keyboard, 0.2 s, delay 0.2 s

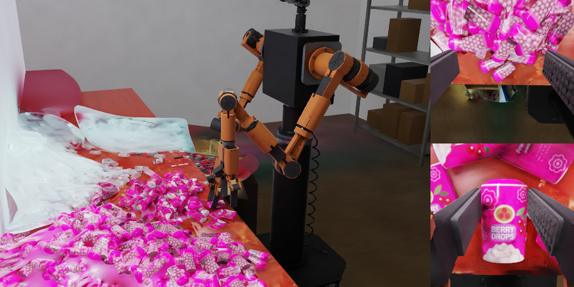R -14 891 1707, -26 96 -10, -35 0 94, 40. L 44 675 1308, 2 100 -3, -33 3 94, 73. Camera 910, 0 34 94, 100 0 0

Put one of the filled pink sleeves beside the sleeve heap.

R> d3 r32 w10 e3 x12
